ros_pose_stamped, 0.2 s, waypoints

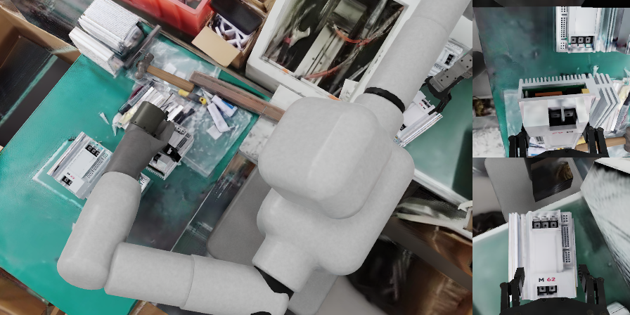R -136 -484 164, 19 53 -83, 94 -34 -1, 71. L 391 74 268, 4 1 -100, 100 5 4, 67. Camera 71 205 1414, 13 -19 -97, -84 -55 0
right_pose: {position: {x: -0.1362, y: -0.4842, z: 0.1637}, orientation: {x: -0.784, y: -0.547, z: -0.238, w: 0.170}}
right_gripper: {position: 0.0714}
left_pose: {position: {x: 0.3905, y: 0.0735, z: 0.2676}, orientation: {x: 0.688, y: 0.726, z: 0.016, w: 0.010}}
left_gripper: {position: 0.0669}

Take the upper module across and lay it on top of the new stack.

right_pose: {position: {x: -0.1364, y: -0.4841, z: 0.1638}, orientation: {x: -0.783, y: -0.549, z: -0.239, w: 0.168}}
right_gripper: {position: 0.0724}
left_pose: {position: {x: 0.3787, y: 0.0624, z: 0.2700}, orientation: {x: 0.689, y: 0.725, z: 0.014, w: 0.011}}
left_gripper: {position: 0.0263}
